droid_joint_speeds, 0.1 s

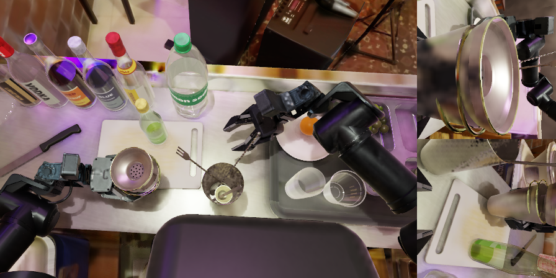R joints -32 -34 51 -92 -11 8 75, 365 -15 96, -34 74 -57, 91 42 0, 48. L joints 26 49 -10 -98 31 -25 -67, 252 194 89, 8 -98 -18, -100 -8 0, 76. Camera 139 32 810, 29 2 -96, 7 -100 0

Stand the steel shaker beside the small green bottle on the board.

[0.00, 0.00, 0.00, 0.00, 0.00, 0.00, 0.00, 0.55, 0.05, -0.08, 0.23, 0.12, 0.08, 0.08, 0.37, 0.68]
